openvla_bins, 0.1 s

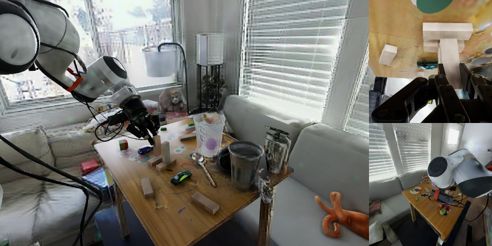R -106 62 728, 55 82 -18, 67 -30 68, 25. Camera 416, -4 -92 -39

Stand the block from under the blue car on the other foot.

128 128 128 128 128 128 1
